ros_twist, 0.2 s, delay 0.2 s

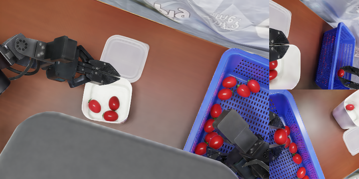R 226 -171 121, 11 33 -94, 92 -39 -3, 35. L 291 116 89, 18 -79 -58, -97 -23 2, 2. Camera 127 -6 1081, 15 6 -99, 37 -93 0

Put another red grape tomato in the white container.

right_twist: {linear: {x: 0.003, y: 0.000, z: -0.005}, angular: {x: 0.00, y: 0.00, z: 0.00}}
right_gripper: {position: 0.018}
left_twist: {linear: {x: 0.000, y: 0.000, z: 0.000}, angular: {x: 0.00, y: 0.00, z: 0.00}}
left_gripper: {position: 0.000}
